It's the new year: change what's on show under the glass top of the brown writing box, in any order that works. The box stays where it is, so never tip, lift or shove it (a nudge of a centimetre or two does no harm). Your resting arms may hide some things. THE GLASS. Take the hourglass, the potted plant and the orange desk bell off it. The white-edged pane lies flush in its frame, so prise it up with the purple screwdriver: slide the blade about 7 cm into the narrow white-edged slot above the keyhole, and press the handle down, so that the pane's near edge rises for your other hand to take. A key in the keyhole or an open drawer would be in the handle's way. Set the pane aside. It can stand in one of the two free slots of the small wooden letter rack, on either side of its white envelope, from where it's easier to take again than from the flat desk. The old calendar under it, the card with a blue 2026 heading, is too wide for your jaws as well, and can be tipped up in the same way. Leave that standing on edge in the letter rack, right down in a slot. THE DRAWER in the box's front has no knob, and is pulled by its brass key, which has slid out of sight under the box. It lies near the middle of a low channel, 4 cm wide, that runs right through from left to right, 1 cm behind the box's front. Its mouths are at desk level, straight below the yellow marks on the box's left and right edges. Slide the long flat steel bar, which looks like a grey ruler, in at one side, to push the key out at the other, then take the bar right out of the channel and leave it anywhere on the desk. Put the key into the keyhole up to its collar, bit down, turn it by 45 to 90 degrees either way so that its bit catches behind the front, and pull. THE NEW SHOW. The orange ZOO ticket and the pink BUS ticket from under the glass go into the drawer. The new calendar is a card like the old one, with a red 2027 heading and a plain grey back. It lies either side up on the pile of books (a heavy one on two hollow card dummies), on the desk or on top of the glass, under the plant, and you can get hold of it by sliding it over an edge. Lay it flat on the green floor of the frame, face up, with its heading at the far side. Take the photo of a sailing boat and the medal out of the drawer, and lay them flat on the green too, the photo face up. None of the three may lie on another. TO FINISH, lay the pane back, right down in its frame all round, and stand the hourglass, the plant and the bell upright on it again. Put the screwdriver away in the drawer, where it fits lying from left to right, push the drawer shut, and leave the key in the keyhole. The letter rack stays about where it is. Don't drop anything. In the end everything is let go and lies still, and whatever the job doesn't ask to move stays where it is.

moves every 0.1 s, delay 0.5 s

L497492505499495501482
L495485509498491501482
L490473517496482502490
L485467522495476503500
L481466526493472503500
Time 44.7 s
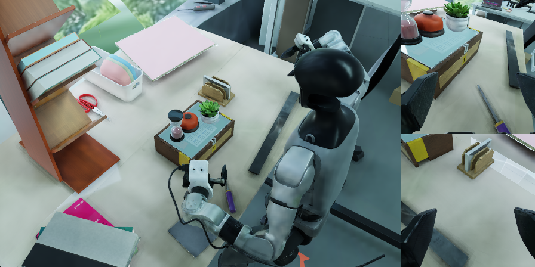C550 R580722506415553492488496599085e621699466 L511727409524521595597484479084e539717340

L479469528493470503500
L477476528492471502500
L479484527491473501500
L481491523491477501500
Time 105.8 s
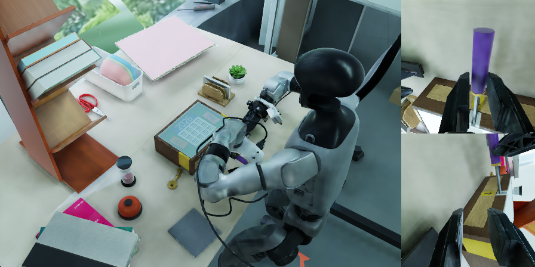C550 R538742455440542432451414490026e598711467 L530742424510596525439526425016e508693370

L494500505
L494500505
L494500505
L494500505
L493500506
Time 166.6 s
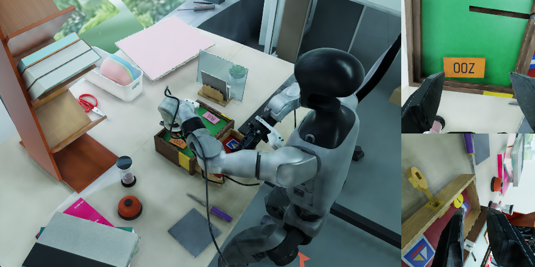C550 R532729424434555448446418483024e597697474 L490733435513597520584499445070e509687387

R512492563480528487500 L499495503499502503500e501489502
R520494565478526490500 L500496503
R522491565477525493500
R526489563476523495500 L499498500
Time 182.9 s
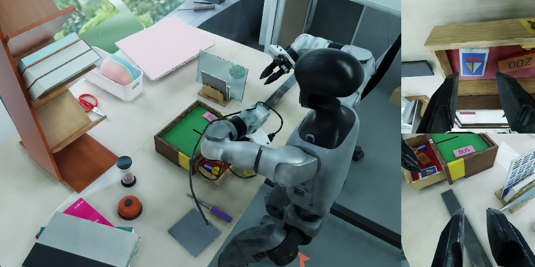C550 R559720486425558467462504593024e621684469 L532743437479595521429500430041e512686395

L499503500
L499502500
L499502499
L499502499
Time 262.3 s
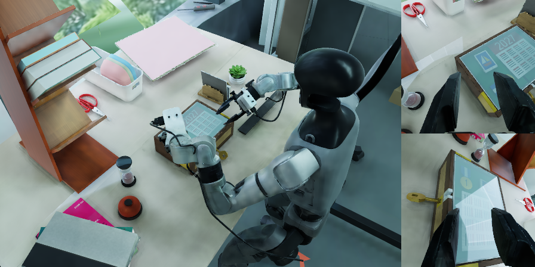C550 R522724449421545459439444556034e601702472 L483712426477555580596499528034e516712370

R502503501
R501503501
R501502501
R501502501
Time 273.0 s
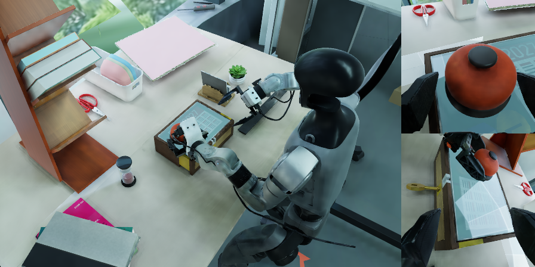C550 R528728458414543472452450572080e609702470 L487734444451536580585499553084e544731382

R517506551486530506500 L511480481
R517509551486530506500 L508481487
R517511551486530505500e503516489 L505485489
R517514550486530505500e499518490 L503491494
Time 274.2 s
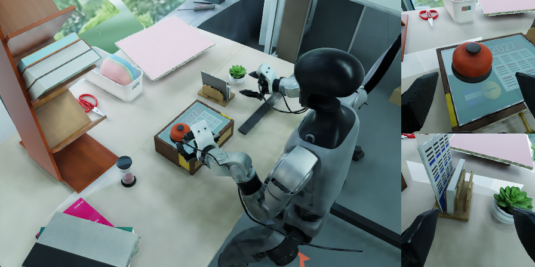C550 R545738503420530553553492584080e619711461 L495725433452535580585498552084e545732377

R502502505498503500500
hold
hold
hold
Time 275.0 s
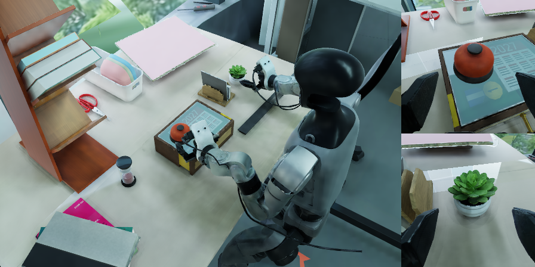C550 R548742515435536568573504568080e613714461 L494724433451535580585499553084e545732377

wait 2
R495506504
R492511507
R489517511
R490521512
R490519513
R491517512
R491513511
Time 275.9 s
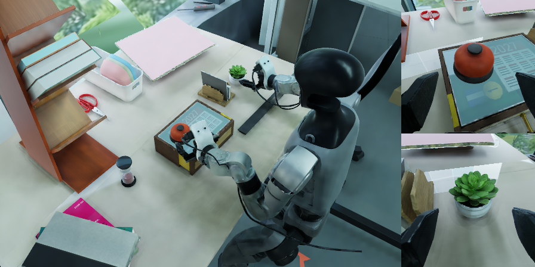C550 R546743516435535567573505568080e611714462 L494725433451535580585499553084e545732377

R491512509
R491509508
R491509508
R494507504
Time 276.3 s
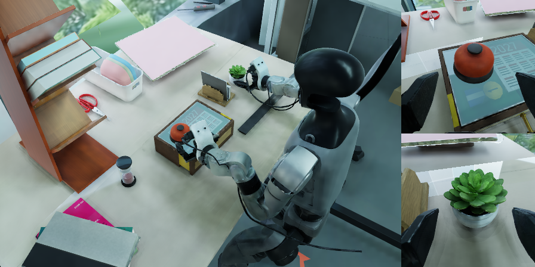C550 R542748520435535567573506568080e603716463 L494725433451535580585499553084e545732377

R498507501
R498503498
R497502497
R496501497
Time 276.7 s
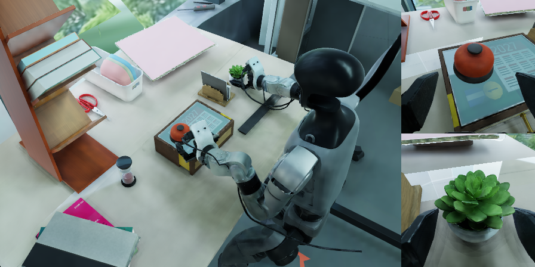C550 R539750524435535568573506568080e597716464 L494725433451535580585499553084e545732377

R496501497
R496500498
R497500499
hold
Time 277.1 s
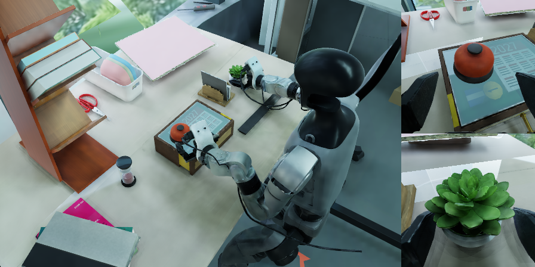C550 R539751525436536568574505567080e594715464 L494725433451535580585499553084e545732377

hold
hold
hold
R500500500500501500460
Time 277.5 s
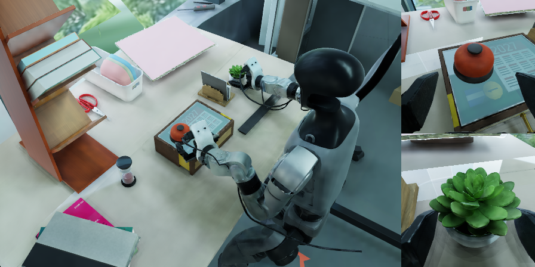C550 R538751525435536567573504568080e594715464 L494725433451535580585499553084e545732377

R500500500500501500460
R500499500500501500460
R500500500500500500460
R501500500500500501460
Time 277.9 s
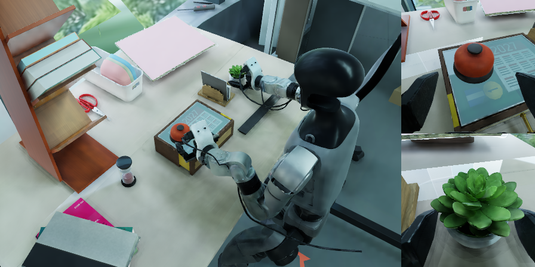C550 R538752524435536567573504568080e594715464 L494725433451535580585499553084e545732377

R502500501500500500460
hold
hold
hold
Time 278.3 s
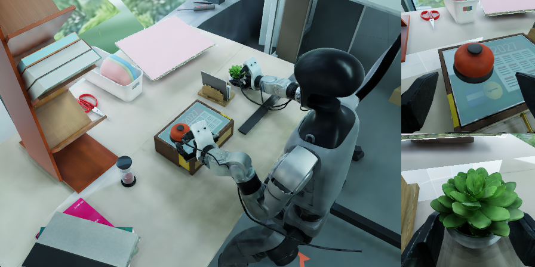C550 R538751524435536567573504568062e594715464 L494725433451535580585499553084e545732377

hold
hold
hold
R500489500
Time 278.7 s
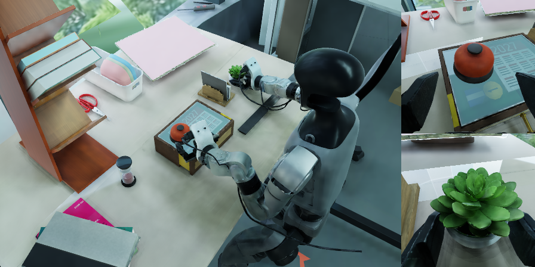C550 R538752524435536567573504568062e594715464 L494725433451535580585499553084e545732377

R500479499
R498464496
R494457491499498502490
R488449476500493503490
R483447462500489503490
R476448448500485503490
R474447445501483503490
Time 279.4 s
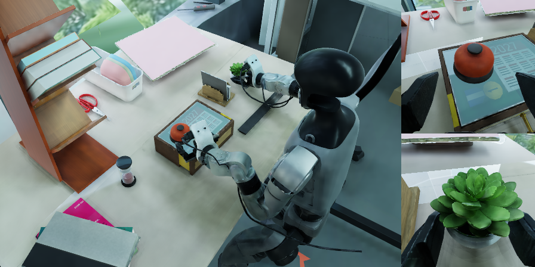C550 R539747525436536568573502568062e597714465 L494725433451535580585499553084e545732377

R472456441500480501490
R471463439500478500490
R467476436500478500490
R467492433499478499490
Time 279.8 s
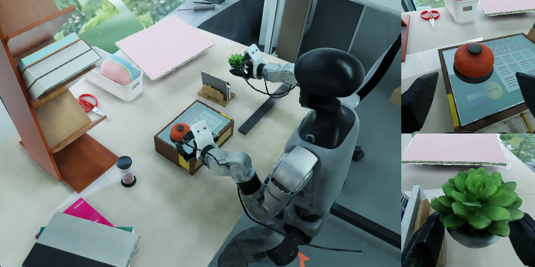C550 R534729514428535560565502576062e605709468 L494725433451535580585499553084e545732377

R466508434498480498490
R467514437498482499490
R469519444499486499490
R473519453501490500490
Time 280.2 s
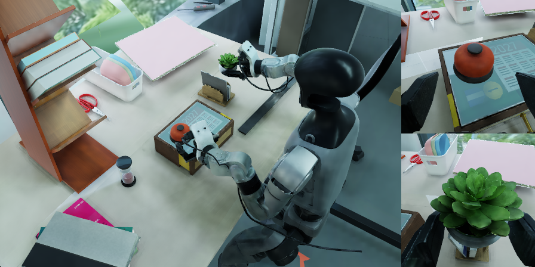C550 R526716496416534543546502589062e605706469 L494725433451535580585499553084e545732377

R477519463501493501490
R481520473501495501490
R488519487
R493519496
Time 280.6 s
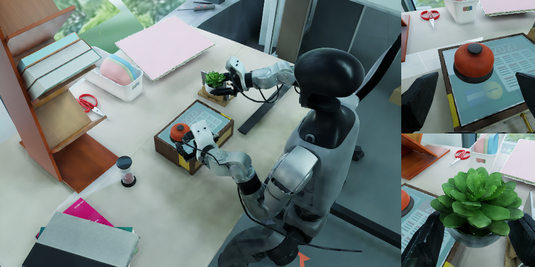C550 R513720470408537517520505598062e596709468 L494725433451535580585499553084e545732377

R497516501
R498515501
R497507500
R497502500
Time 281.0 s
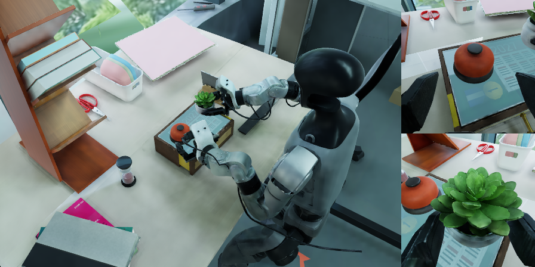C550 R507727459408537510512504599062e591714465 L494725433451535580585499553084e545732377

R499501500
R499501500
hold
hold
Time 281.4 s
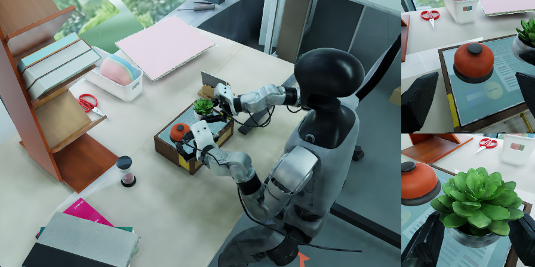C550 R507732459407536510512503599062e591715463 L494725433451535580585499553084e545732377

hold
hold
hold
hold
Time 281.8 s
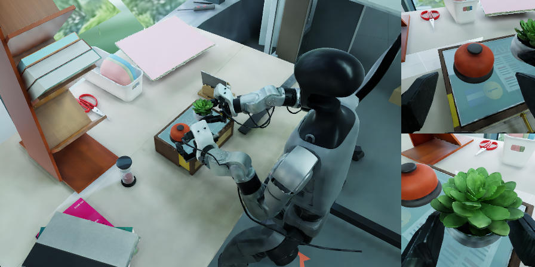C550 R506733459407535510512503599062e591716463 L494725433451535580585499553084e545732377

R500501501499500499520 L494498493500499500482
R500501501500500499520 L487496486501497500482
R500501501500500500516 L474494475501493500490
R499496499 L465493468502490500500
R507493498 L453496463502484500500
R515493498 L447500462502480501500
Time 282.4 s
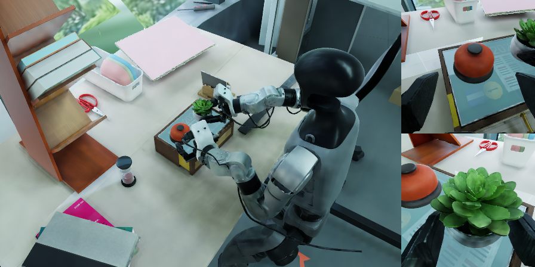C550 R506733459407535510512504599064e591716463 L494724433451535580585499552077e544732377

R523488496 L448504466501479501500
R526485495 L450506468500479500500
R524481494 L458505473499482500500
R520479495 L464504475498485499500
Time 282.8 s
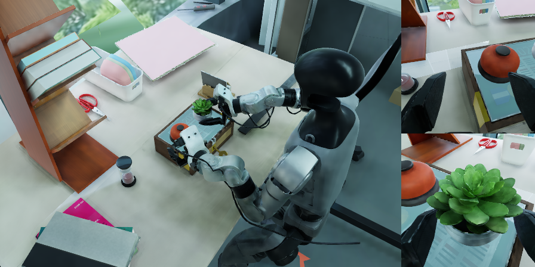C550 R507733459407536510512503599080e592716463 L482722423442534574578499562067e540730376

R514480495 L473503479498489499500
R511485497 L478500483499491499500
R506491498 L488500490499495500500
R503497499 L494499494
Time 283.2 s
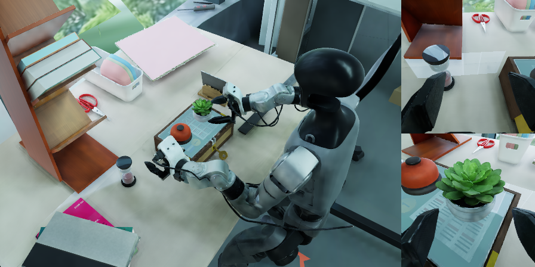C550 R515730459407536511513503599080e598715464 L465724413427533559562498578067e536729377

L498498498
L498498498
L498498498
L498498498
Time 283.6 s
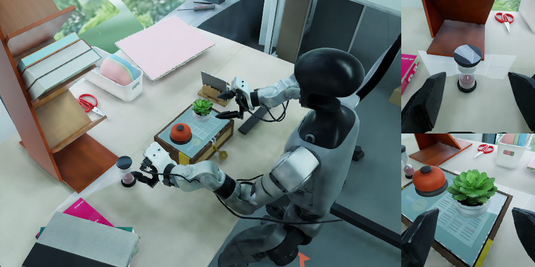C550 R519724458407535510512503599080e602713466 L458725408422536551554498584067e533727378

L499498499
hold
hold
hold
hold
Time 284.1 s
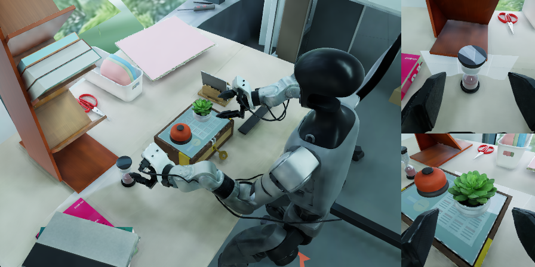C550 R519723458407535510512503599080e602712466 L457725407421536550553499585067e532727378

L494504503
L489508506
L485514509
L484516511
L484515512
L485512512
L487509510
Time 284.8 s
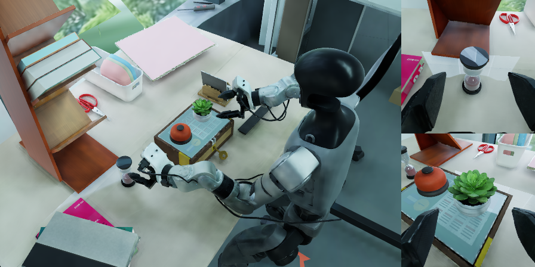C550 R519723458407535510512504599080e602712466 L456725407420535549552500585067e532726379

L488507510
L489505510
L489504510501500501500
L493503506
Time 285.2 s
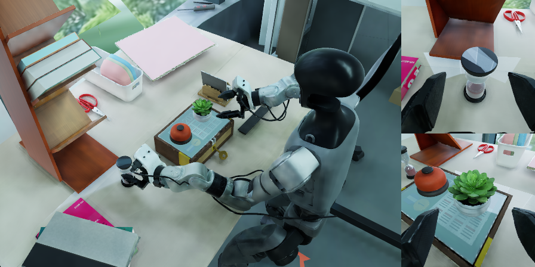C550 R520724458407535510512504599080e602712466 L450730410420536548552500586067e530725380

L497501504
L499498503
L500497503
L500497503
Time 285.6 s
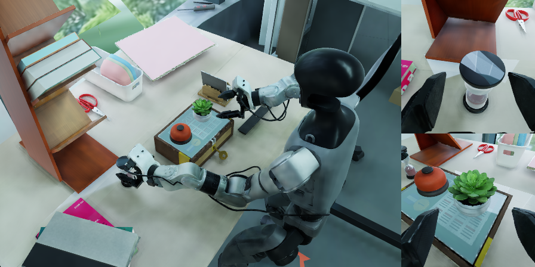C550 R520724458407535510512504599080e602712466 L445733413420536548552501586067e527723382

L500497503
L500497503
L500498501
hold
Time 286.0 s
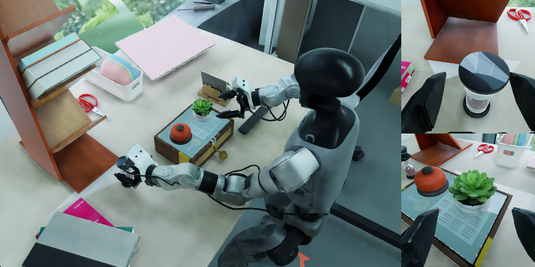C550 R520724458407535510512504599080e602712466 L445734413420536548551501586067e527722382

hold
hold
R507499507500500498500 L500500500500501500460
R513498515500499496500 L500501500500501500460
R524497526499498494500 L500501500500500500460
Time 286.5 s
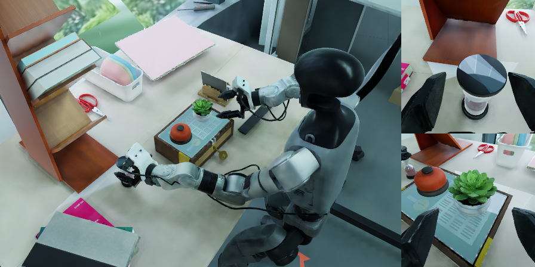C550 R520724458407535510512504599080e602712466 L444733414420535548552500586067e526722382

R530496533499497493500 L501501501500500499460
R536494541498497492500 L500501501500500499460
R537490544498496492500 L501501501500500499460
R536489545498497493500
R532489542499498494500
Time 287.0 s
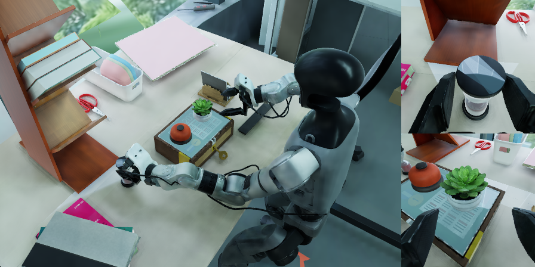C550 R523724462408539510512502599080e606709467 L444733413420535548552500586046e526722382

R526489537500499496500 L500490500
R523491534501499496500 L500480500
R519493527501499497500 L504466502501502501490
R516494523501500497500 L507457502501503503490
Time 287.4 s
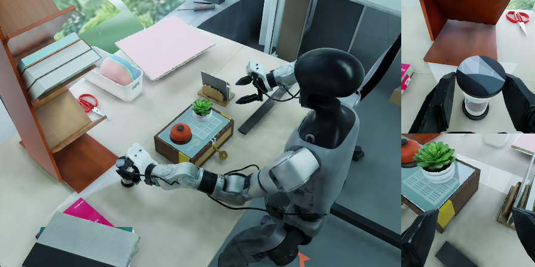C550 R537723475414551506508503600080e617697469 L444733413420535548552500586046e526722382

R509495515 L526456513504512504490
R504496510 L541459523506519504490
R502498506 L551458529509524505490
R501498506 L553458531511526505490
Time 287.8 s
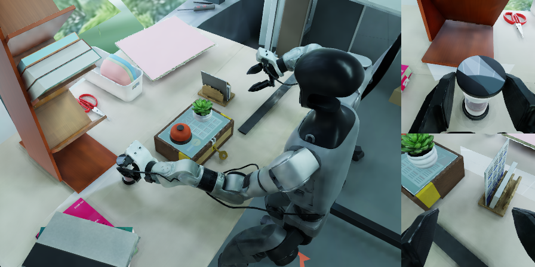C550 R547721486418557502505505600080e621689468 L445730414421536549552498585046e526721383

R501497505 L553458529511527506490
R501498505 L553459528511527506490
R500497504 L555464528509527506490
R501499503 L557467530507528506490
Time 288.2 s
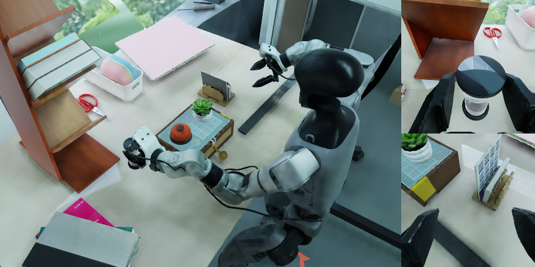C550 R550720489419559501504505600080e622687468 L454715419428529563565496576046e525721382

L560483532500527505490
L563498533494525504490
L554518528486519501490
L546529524482514499490
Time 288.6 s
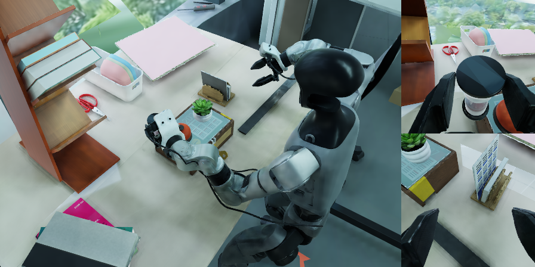C550 R550720490419559502505504600080e622687468 L475698431453514587588493548046e525721382

L531536517482507498490
L522537512485503498490
L508532505491500499490
L501528501496499499490
